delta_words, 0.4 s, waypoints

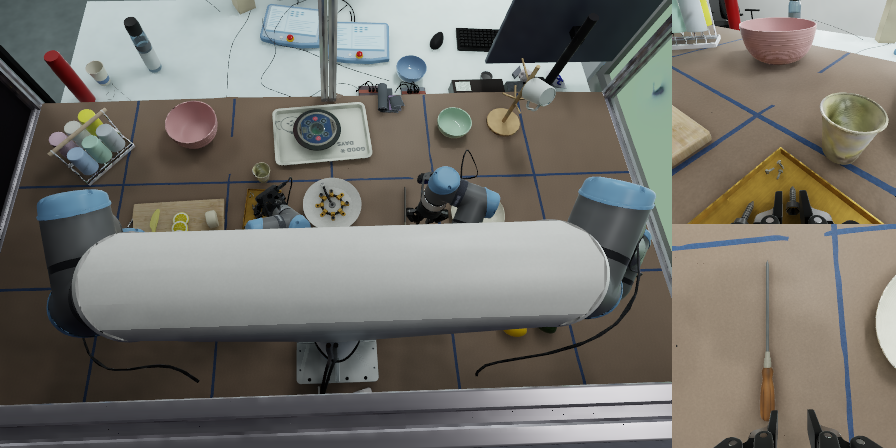R 304 1296 529, 0 100 0, 100 0 -5, 30. L -265 1416 669, -53 59 61, 76 0 65, 18. Camera 1438, 1 93 37, 100 -1 0

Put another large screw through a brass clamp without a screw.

R right 0 tipaway 0 open 1 L left 1 away 1 tipaway 0 open 1
